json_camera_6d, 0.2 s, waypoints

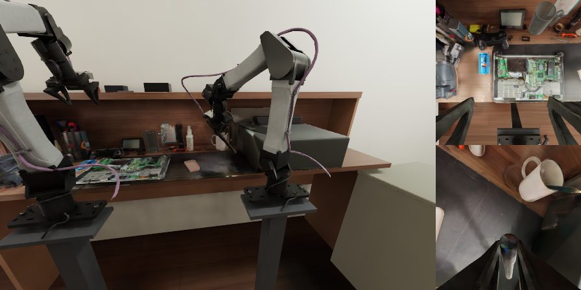R 5 -63 765, -2 62 78, 75 -52 42, 19. L -506 -163 576, -6 68 73, 99 -5 13, 90. Camera 338, 0 -95 -32
{"right": {"position": [0.005, -0.063, 0.765], "rotation": [-0.666, -0.592, 0.454, 0.746, -0.515, 0.423], "gripper": 0.019}, "left": {"position": [-0.506, -0.163, 0.576], "rotation": [-0.129, -0.731, 0.670, 0.990, -0.053, 0.133], "gripper": 0.090}}

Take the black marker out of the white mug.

{"right": {"position": [-0.004, -0.032, 0.768], "rotation": [-0.782, -0.399, 0.479, 0.622, -0.549, 0.558], "gripper": 0.015}, "left": {"position": [-0.506, -0.163, 0.576], "rotation": [-0.129, -0.731, 0.670, 0.990, -0.053, 0.133], "gripper": 0.090}}
